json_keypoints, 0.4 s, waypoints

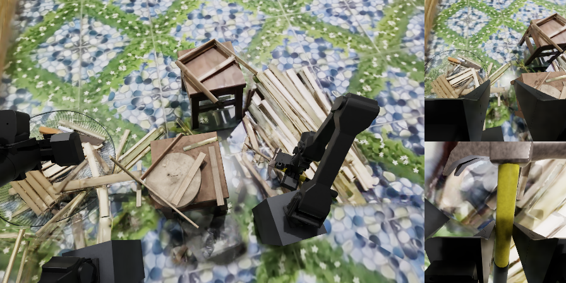R 165 -439 62, -5 -1 -100, 75 -67 -3, 19. L 274 243 557, 64 -10 -76, -15 -99 0, 33. Camera 0 -46 1007, 38 -10 -92, -25 -97 0
{"right": {"points": [171.6, -437.8, 181.8, 150.9, -426.0, 62.6, 179.8, -451.8, 61.4]}, "left": {"points": [197.6, 255.4, 648.2, 270.2, 217.1, 556.7, 278.4, 269.8, 556.6]}}

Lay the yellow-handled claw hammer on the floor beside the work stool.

{"right": {"points": [189.6, -355.1, 172.6, 178.9, -350.5, 52.8, 193.3, -364.4, 52.6]}, "left": {"points": [197.7, 255.6, 648.0, 270.6, 217.7, 556.5, 278.7, 270.6, 556.8]}}
